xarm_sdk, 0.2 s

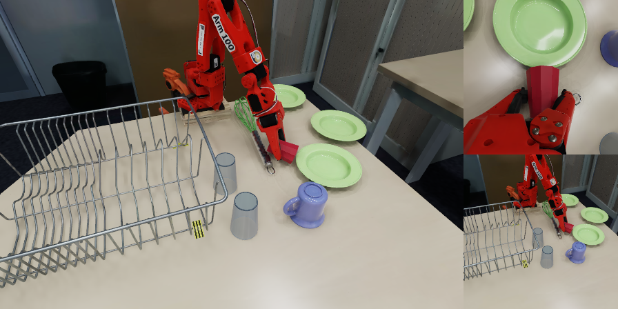R 180 125 23, 38 30 -88, 81 -56 15, 38. Camera 562 -98 382, -72 22 -66, 28 96 1
arm.set_servo_cartesian([180.1, 125.2, 23.3, 170.0, -27.1, 59.9])
arm.set_gripper_position(307)

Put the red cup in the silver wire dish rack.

arm.set_servo_cartesian([181.8, 122.8, 23.8, 170.0, -27.1, 59.9])
arm.set_gripper_position(0)
